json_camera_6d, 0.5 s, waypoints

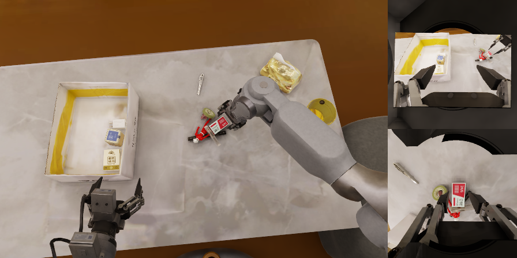R 103 -27 958, -20 18 96, 60 80 -3, 48. L -189 128 720, 4 -61 79, 100 4 -2, 98. Camera 955, 0 -29 -96
{"right": {"position": [0.103, -0.027, 0.958], "rotation": [0.778, -0.568, 0.270, 0.596, 0.802, -0.030], "gripper": 0.048}, "left": {"position": [-0.189, 0.128, 0.720], "rotation": [0.019, -0.791, -0.611, 0.999, 0.037, -0.017], "gripper": 0.098}}

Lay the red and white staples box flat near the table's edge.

{"right": {"position": [0.100, -0.022, 0.981], "rotation": [0.782, -0.558, 0.276, 0.588, 0.808, -0.031], "gripper": 0.024}, "left": {"position": [-0.189, 0.128, 0.720], "rotation": [0.019, -0.791, -0.611, 0.999, 0.037, -0.017], "gripper": 0.098}}
